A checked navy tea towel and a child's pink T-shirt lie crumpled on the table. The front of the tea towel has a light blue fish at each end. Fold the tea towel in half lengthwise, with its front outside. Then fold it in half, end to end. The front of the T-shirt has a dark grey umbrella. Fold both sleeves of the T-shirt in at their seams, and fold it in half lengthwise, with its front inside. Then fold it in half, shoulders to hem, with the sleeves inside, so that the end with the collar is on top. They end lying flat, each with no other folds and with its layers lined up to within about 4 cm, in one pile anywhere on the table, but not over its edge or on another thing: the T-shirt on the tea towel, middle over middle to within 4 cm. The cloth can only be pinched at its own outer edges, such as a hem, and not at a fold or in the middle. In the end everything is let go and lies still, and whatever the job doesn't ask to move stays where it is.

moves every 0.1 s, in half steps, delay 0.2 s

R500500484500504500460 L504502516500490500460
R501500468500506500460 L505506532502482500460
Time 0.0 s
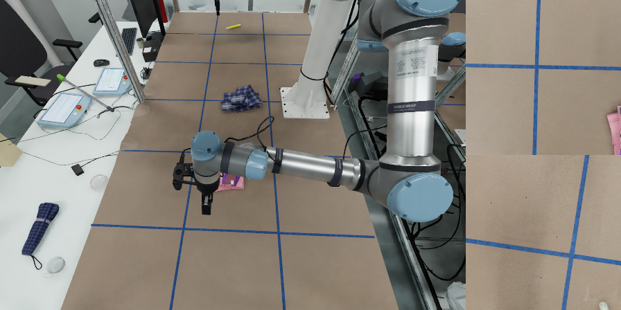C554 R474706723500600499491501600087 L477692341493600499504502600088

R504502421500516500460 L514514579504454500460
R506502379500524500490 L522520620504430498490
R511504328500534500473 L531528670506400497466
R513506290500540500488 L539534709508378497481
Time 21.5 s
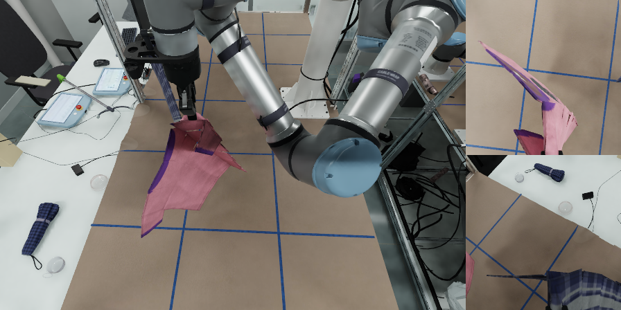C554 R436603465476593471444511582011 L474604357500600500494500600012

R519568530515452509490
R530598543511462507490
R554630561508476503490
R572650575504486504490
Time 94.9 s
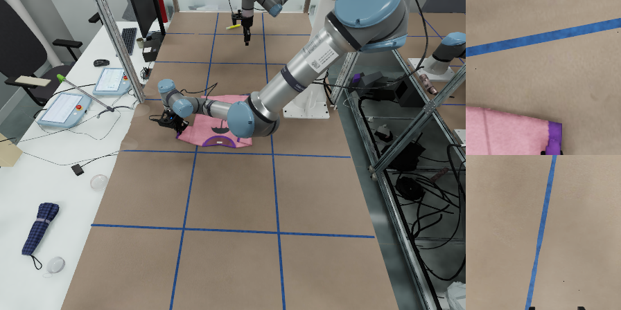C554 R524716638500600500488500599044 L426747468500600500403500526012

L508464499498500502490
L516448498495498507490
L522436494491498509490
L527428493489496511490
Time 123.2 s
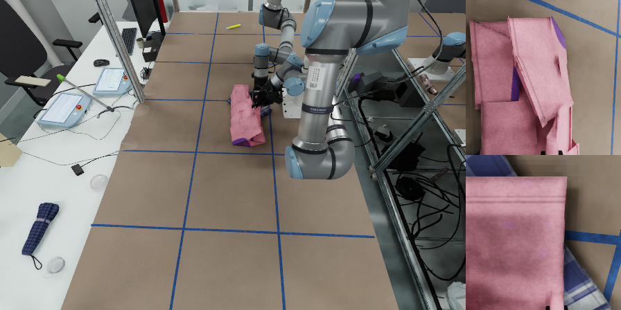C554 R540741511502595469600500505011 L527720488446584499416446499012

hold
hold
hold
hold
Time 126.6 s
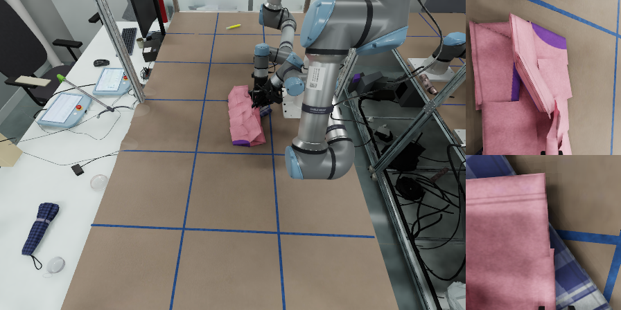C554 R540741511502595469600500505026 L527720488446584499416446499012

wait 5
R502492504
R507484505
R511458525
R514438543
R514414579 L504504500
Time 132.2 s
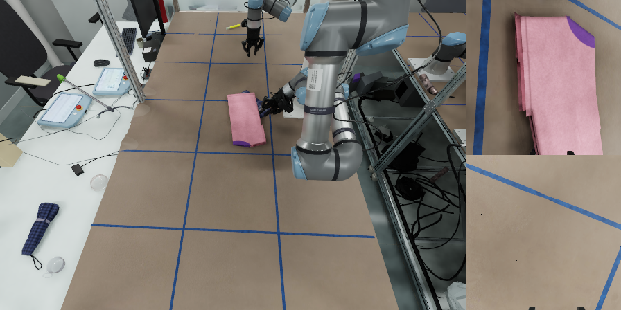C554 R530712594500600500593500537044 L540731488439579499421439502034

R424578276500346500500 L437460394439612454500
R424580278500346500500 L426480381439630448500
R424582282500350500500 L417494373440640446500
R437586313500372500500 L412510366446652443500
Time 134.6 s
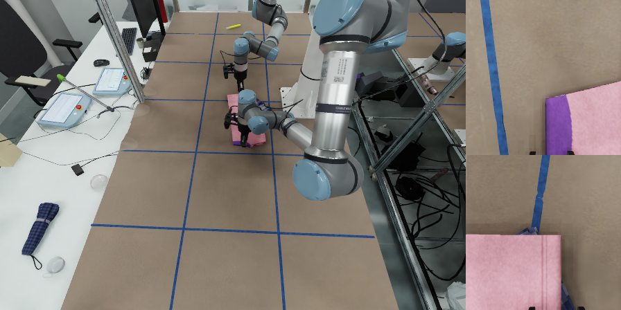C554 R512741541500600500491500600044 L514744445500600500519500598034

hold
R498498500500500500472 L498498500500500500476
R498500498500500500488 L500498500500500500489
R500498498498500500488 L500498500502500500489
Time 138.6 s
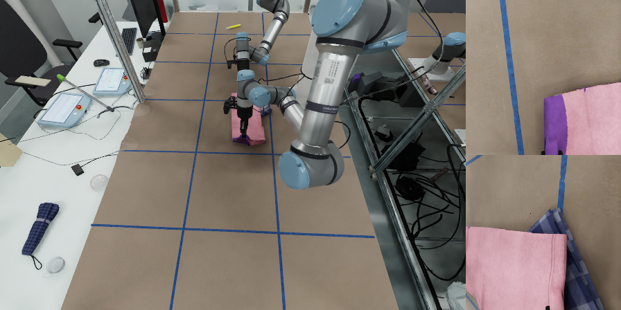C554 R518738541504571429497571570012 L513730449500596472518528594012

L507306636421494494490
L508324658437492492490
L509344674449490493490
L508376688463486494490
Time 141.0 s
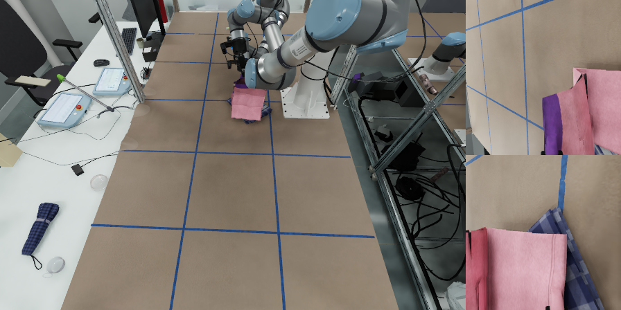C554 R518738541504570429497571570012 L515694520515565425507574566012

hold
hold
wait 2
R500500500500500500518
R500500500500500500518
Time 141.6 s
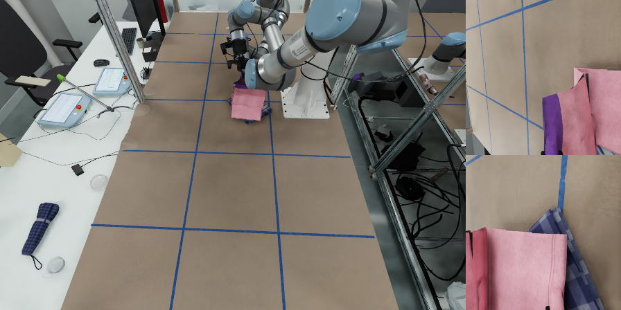C554 R518738541504570429497571570012 L515694519515565425507575566012

R500500500500500500518
R500500500500500500518
R500500500500500500508
hold
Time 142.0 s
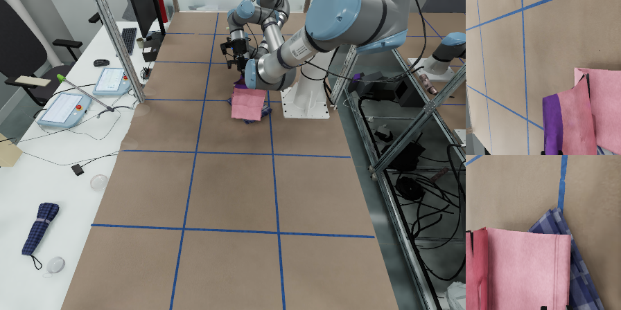C554 R518738541504570429497571570025 L515695519515565425507575566012

hold
hold
hold
hold
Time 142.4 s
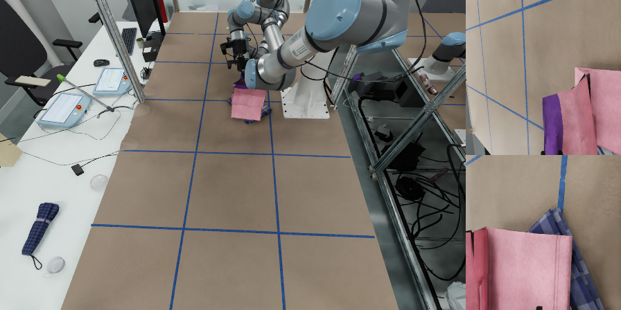C554 R518738541504570429497571570030 L515695519515565425507575566012

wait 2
R501492506
R499486510
R496468541504500502500
R493452569508500501500
R484440626520500502500
R481434673528500503500
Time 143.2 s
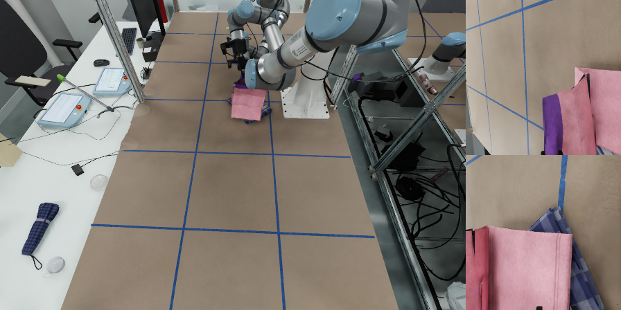C554 R519737543504571430497571571030 L515695519515565425507575566012

R476436723540500502500 L501510508
R471438758549500503500 L500522518
R470442782555500503500 L502556542506500501490
R469442794559500504500 L502590562510500501490
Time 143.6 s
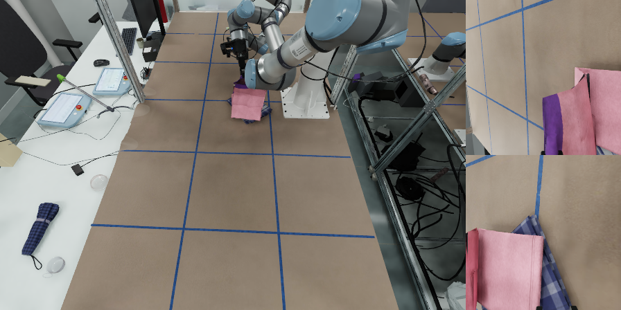C554 R516730561504578438496562578030 L515695519515565425507575566012

R469442802561502504500 L506630582520498502490
R470442804563502504500 L505662592528496501490
R472442806562502502500 L505666590530496501490
R472442808562500502500 L506662586532496501490
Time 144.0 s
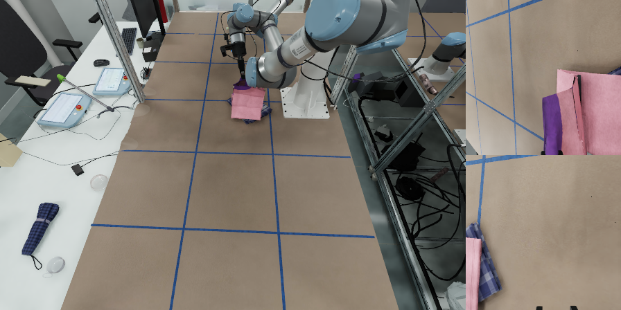C554 R512724596502591458495542591030 L514704526515568428506572569012

R474446790559500502500 L507628568526496501490
R476450772555500503500 L507598552520496500490
R481458717542500502500 L505564532512498501490
R487468670534500501500 L506540518506498499490
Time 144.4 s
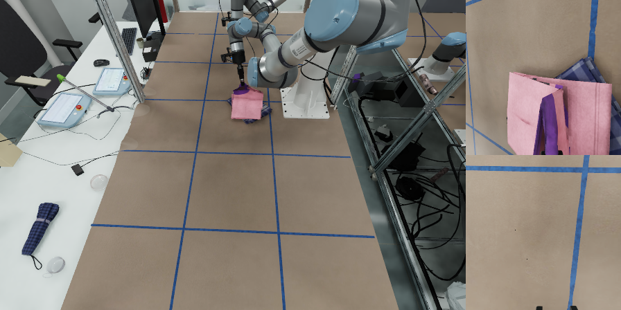C554 R508717632501598483495517598030 L515722536515577438504562578012

R491478611522500500500 L505524508
R495486567514500501500 L504514504
R498490536506500501500 L504508502
R498494518 L504504502
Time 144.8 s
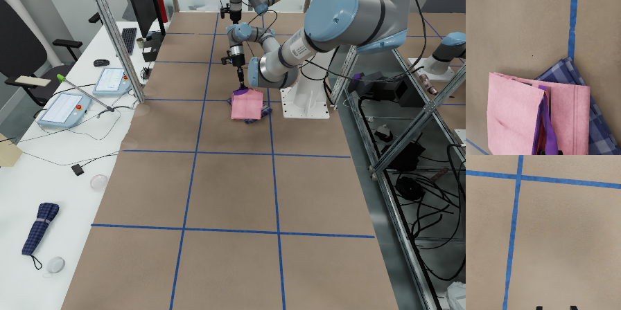C554 R506714654500600498494502600030 L515728539516579441503559580012

R499496510 L504504502
R499496506 L504502502
R498498502
hold
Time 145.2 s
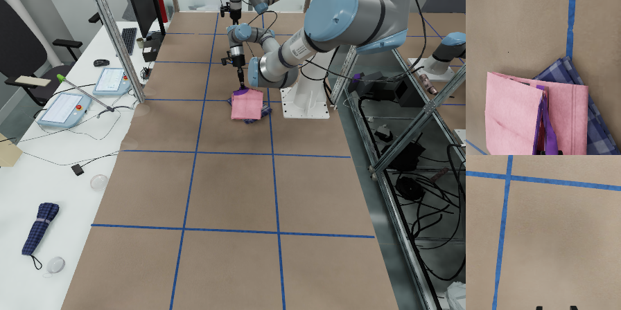C554 R506713657500600500494500600030 L515729539516579441504559580012

hold
hold
hold
L498498498500500500533
L498498498500500500533
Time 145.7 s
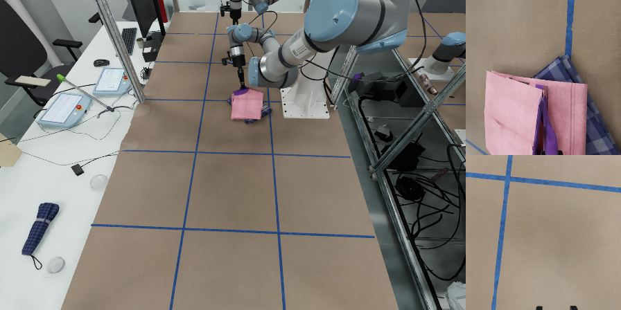C554 R506713657500600500494500600030 L515729539516579441504559580012

L498498500500500500533
L498500500502500500533
L498500500502500500527
L498500500502500500511
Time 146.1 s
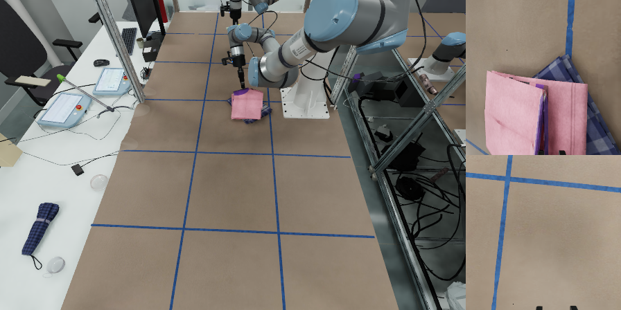C554 R506713657500600500495500600030 L515729539516579441504559580025

hold
L498502496
L500502496
hold
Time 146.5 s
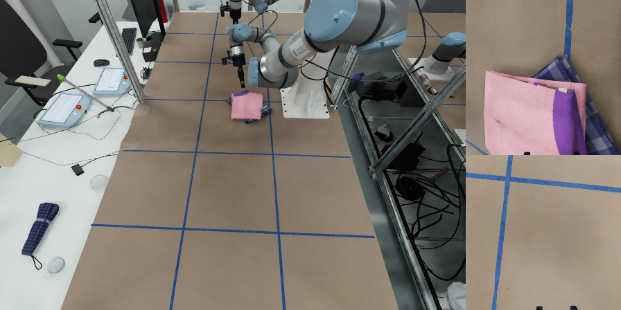C554 R506713657500600500494500600030 L515728540516580442504559581045

hold
hold
hold
hold
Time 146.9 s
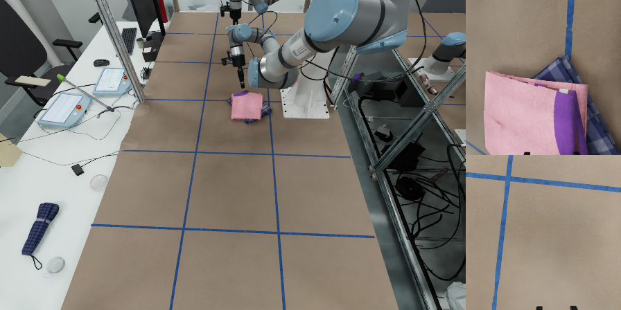C554 R506713657500600500494500600030 L515729539516580442504559581045

hold
L500492504
L499484508
L494456523
L492430537
L484392558
L479364574
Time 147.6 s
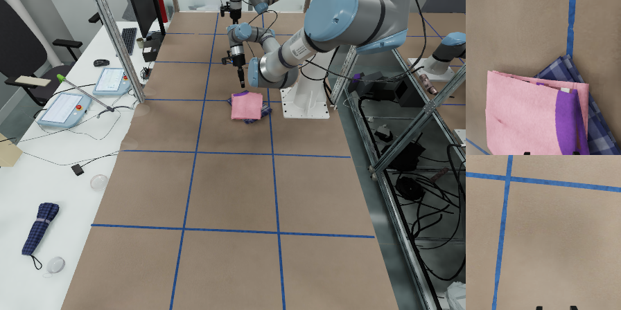C554 R506713657500600500494500600030 L515727540516579441504559581045

L476350585
L475346591
L480370578
L482396562
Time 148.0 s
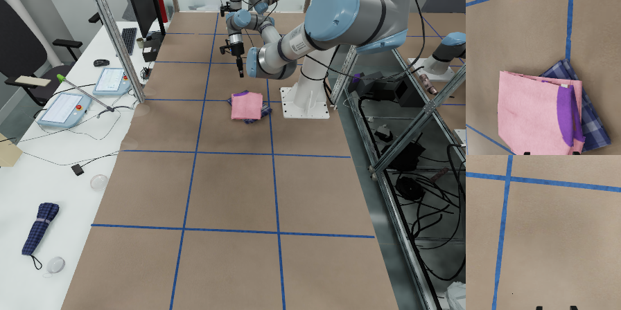C554 R506713657500600500494500600030 L513713548516579441504559581045

L488430541
L492456525
L495476515
L497486508
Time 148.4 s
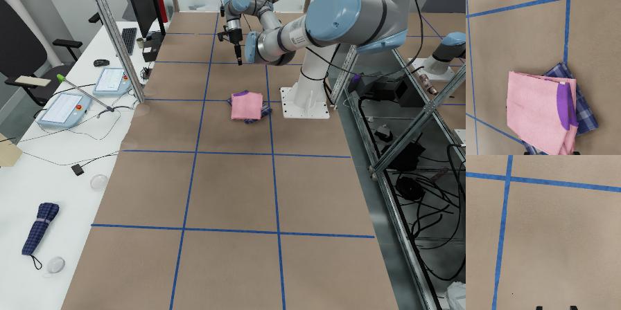C554 R506713657500600500494500600030 L511700555516579441504559581045

L499492506
L498494504
L500496502
hold
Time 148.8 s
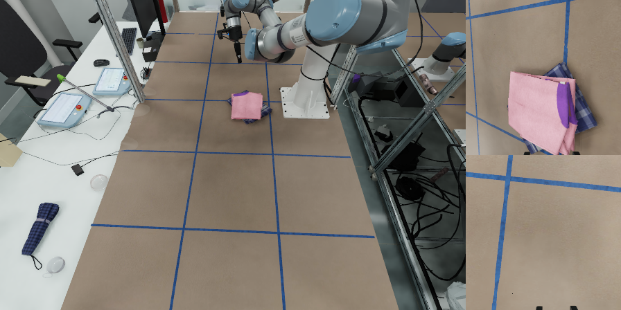C554 R506713657500600500494500600030 L511698557516579441504559581045

hold
hold
hold
hold
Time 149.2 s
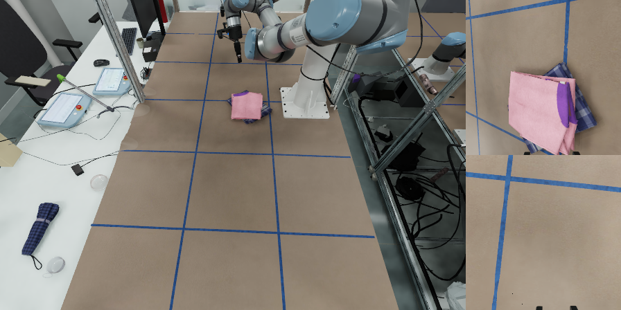C554 R506713657500600500494500600030 L511697557516579441504559581045

hold
hold
hold
hold
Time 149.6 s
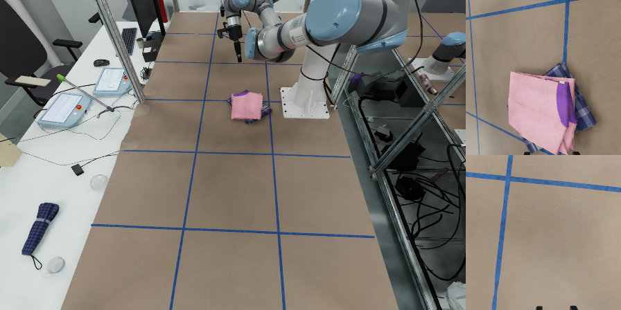C554 R506713657500600500494500600030 L511697557516580442504559581045

hold
hold
hold
hold
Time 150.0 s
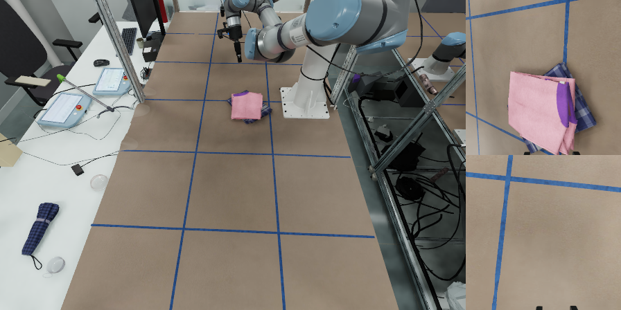C554 R506713657500600500494500600030 L511697557516580442504559581045

hold
hold
hold
hold
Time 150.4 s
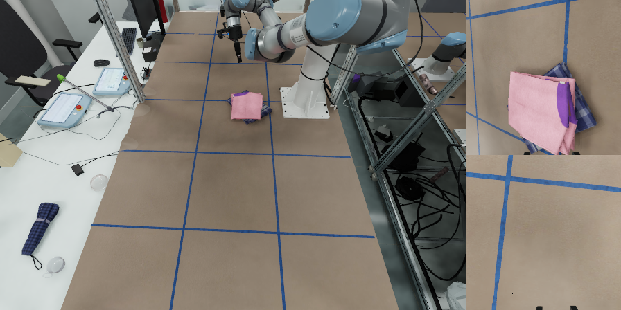C554 R506713657500600500494500600030 L511697557516580442504559581045

done
